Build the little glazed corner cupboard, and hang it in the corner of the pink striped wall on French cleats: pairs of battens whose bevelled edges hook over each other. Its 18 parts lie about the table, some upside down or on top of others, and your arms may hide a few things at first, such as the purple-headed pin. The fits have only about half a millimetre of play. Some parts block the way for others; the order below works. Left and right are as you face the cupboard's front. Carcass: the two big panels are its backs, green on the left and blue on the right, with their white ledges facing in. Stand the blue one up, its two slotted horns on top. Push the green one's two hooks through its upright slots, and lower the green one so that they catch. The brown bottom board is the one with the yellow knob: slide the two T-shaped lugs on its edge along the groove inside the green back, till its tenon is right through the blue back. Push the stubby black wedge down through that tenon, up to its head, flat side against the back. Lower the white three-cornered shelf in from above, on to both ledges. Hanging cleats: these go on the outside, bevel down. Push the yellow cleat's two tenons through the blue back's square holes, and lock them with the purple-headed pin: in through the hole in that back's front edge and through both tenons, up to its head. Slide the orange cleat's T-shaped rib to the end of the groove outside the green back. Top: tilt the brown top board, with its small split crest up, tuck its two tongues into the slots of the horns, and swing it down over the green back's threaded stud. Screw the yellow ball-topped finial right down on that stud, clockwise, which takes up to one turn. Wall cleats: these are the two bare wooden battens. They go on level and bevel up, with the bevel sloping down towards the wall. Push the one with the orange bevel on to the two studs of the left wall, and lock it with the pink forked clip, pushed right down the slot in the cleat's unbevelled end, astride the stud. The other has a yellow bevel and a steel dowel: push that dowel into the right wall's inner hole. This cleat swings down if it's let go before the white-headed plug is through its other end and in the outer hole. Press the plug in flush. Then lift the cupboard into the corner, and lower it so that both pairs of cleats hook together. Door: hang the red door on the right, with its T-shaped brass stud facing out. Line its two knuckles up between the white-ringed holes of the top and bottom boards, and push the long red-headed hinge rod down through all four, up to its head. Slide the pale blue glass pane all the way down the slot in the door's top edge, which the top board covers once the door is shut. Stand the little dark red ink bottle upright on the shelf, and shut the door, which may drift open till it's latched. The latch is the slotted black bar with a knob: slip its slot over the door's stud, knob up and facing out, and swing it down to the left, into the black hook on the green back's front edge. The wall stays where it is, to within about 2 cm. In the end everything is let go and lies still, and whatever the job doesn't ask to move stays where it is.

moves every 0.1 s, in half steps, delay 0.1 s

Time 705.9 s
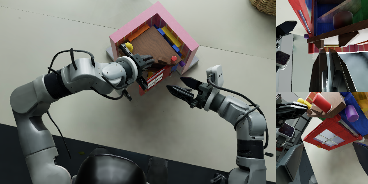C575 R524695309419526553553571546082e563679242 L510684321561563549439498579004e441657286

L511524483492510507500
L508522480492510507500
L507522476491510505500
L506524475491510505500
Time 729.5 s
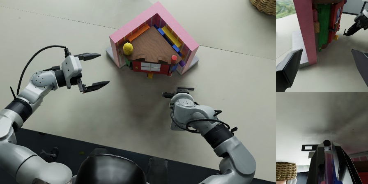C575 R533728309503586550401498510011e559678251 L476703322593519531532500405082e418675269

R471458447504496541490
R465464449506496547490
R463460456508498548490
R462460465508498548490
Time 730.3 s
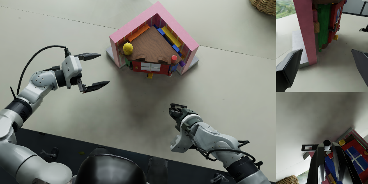C575 R524715293459573554416447508011e568670231 L476703322593519531532500405082e418675269

R463464496506500547490
R463466503506500547490
R467466509506500547490
R464466519504500547490
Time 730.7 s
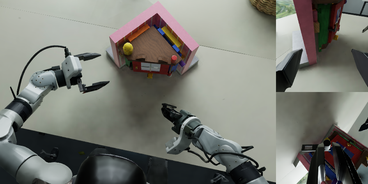C575 R517709294440557556433426505011e568671229 L476703322593519531532500405082e418675269

R463468522503500545490
R461468529501500546490
R461470533501500546490
R457472541501500546490
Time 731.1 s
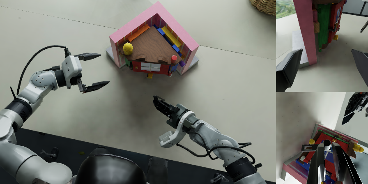C575 R509703299427537558457410503011e566677233 L476703322593519531532500405082e418675269

R457472547501500546490
R462476549501500540490
R471482544501500532490
R477488536499500526490
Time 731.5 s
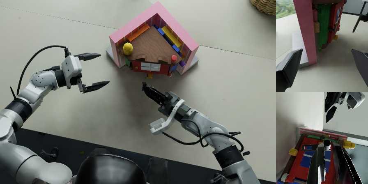C575 R503698306421519558478403501011e562684239 L476703322593519531532500405082e418675269

R483490523498500520490
R485492518499500515490
R487490517500500513490
R487490517500500513490
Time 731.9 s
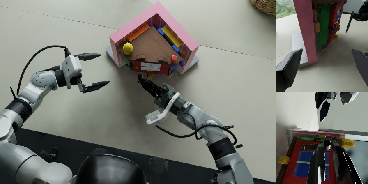C575 R500697311420510559488401501011e559687243 L476703322593519531532500405082e418675269

R488492515500498511490
R489492512501498510490
R489492510501498510490
R489492510501498510490
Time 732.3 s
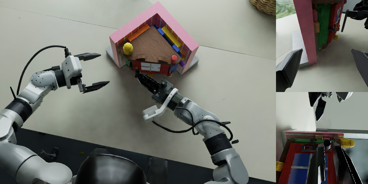C575 R498695315420504559495400500011e557688246 L476703322593519531532500405082e418675269

R490494508500498506490
R492496503
R496496499
R495496498
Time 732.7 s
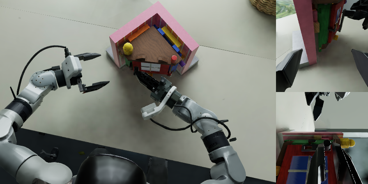C575 R497695316420503559497400500011e556688247 L476703322593519531532500405082e418675269

R495496498
R495496498
R495496498
R497496499
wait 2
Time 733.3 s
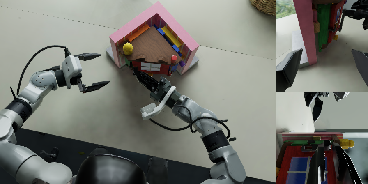C575 R497695316419502559497400500011e555688248 L476703322593519531532500405082e418675269

hold
hold
R500500506
R501498510
R501500510
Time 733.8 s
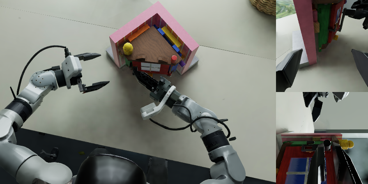C575 R497694316419502558497400500011e555688248 L476703322593519531532500405082e418675269

R504502505
hold
hold
hold
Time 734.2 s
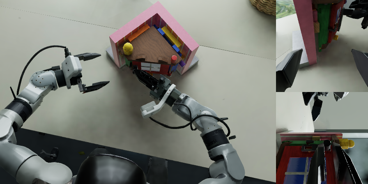C575 R497694317419502558497400500011e555688249 L476703322593519531532500405082e418675269

R501500504
R502500506
R501500508
R501502508
R500502506
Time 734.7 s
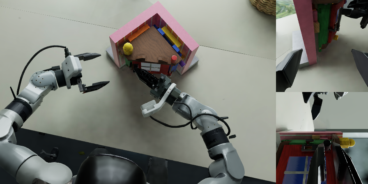C575 R497694318419502559497400500011e555688249 L476703322593519531532500405082e418675269

hold
hold
hold
hold
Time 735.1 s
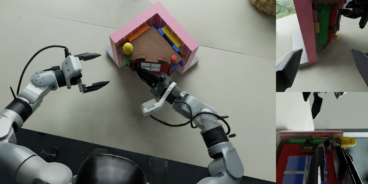C575 R497694318419502559498400500011e554688250 L476703322593519531532500405082e418675269

R501500502
R500500506
R501500508
R501500508
R502500506
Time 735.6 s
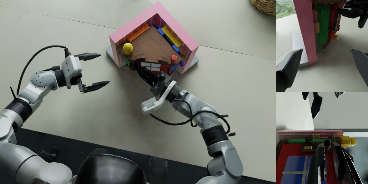C575 R497694319419502559497400500011e554687251 L476703322593519531532500405082e418675269

R502500506
R501500504
hold
hold
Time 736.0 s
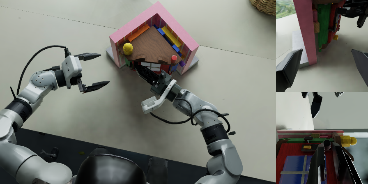C575 R497694320419502558498400500011e554687252 L476703322593519531532500405082e418675269

hold
R497502503500504489490
R492502503498506477490
R491502503498506469490
R489500504498506469490
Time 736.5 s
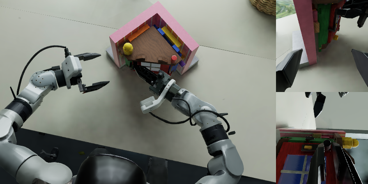C575 R497695320420509559489401501011e554686252 L476703322593519531532500405082e418675269

R491500503498504469490
R491500503498504469490
R491500503498502469490
R491500503498502469490
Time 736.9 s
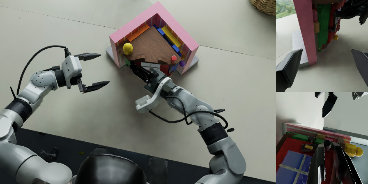C575 R495696320425528560467405503011e555684253 L476703322593519531532500405082e418675269

R491500503498502469490
R491502503498502469490
R491502503498502471490
R493504505498502469490
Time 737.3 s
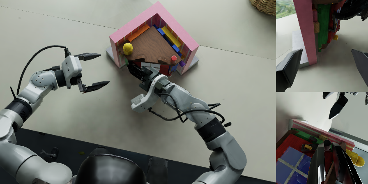C575 R493696320432543559450414505011e554681256 L476703322593519531532500405082e418675269

R493504505498502469490
R492506503496502470490
R492506503496502470490
R492506503498502469490
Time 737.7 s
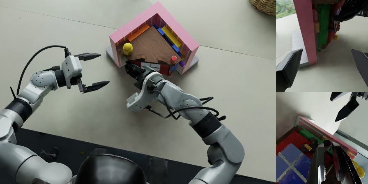C575 R492697321440555558436423507011e552678260 L476703322593519531532500405082e418675269

R497504503499502479490
R499502503501502491490
hold
hold
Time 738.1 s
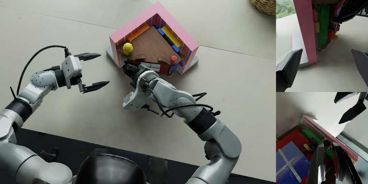C575 R491698321447562558429431508011e550676262 L476703322593519531532500405082e418675269

hold
hold
R499504503500502487490
R499506503498504477490
R499510503497504467490
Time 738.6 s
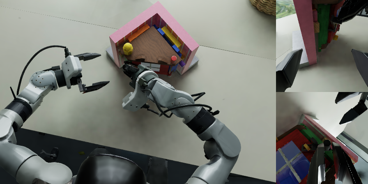C575 R490698321451565558424435509011e549675264 L476703322593519531532500405082e418675269

R499510503497504467490
R501512502496502465490
R503514503496504465490
R503514503496504463490
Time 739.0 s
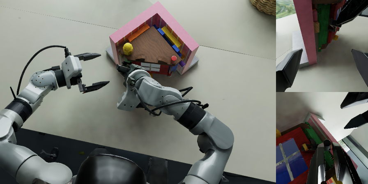C575 R489699321463573557414449510011e544673267 L476703322593519531532500405082e418675269

R503514503496504463490
R504514505496504463490
R506512504496502463490
R506512504496502463490
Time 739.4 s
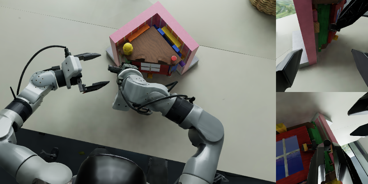C575 R488701321480581556406469511011e538669271 L476703322593519531532500405082e418675269

R507512502494502466490
R508514504494504466490
R510514503496504463490
R510510503498504475490
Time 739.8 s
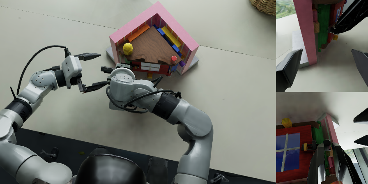C575 R488703321497584554401489511011e531666274 L476703322593519531532500405082e418675269

R510506503498502488490
R509504501e502490499
R509504501
R509504501
